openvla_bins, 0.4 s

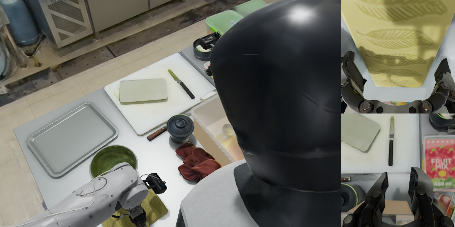R 148 -164 1090, -39 -4 92, 83 -45 34, 35. L -118 331 957, -2 59 81, 59 66 -47, 120. Camera 969, 0 -60 -80

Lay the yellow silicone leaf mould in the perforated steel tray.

128 128 128 128 128 128 76 128 132 133 128 128 128 254
